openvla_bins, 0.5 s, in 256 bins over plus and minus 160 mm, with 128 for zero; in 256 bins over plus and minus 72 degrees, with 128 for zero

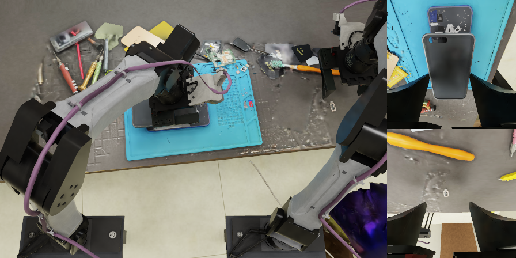R 368 -94 878, -3 23 97, 99 -11 6, 87. L -65 -51 839, 20 24 95, 10 96 -26, 80. Camera 852, 5 -29 -96

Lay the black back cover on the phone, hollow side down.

127 128 128 127 128 128 255 128 128 128 128 128 128 200
